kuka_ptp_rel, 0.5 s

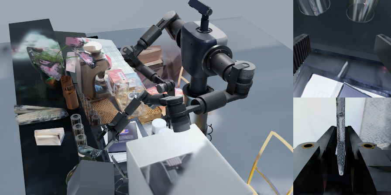R joints -33 104 -13 -88 58 81 99, 170 8 20, -1 8 -100, 15 -99 -8, 10. L joints -4 76 33 -100 -38 77 -120, 662 223 233, 74 19 -64, 23 -97 -2, 74. Camera 868 1475 1382, -28 -78 -56, -94 34 0

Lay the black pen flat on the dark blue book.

R: PTP_REL {A1 2.73, A2 -2.12, A3 4.63, A4 -1.59, A5 4.91, A6 4.71, A7 0.03}
R: GRIP(0.0)
L: GRIP(74.8)
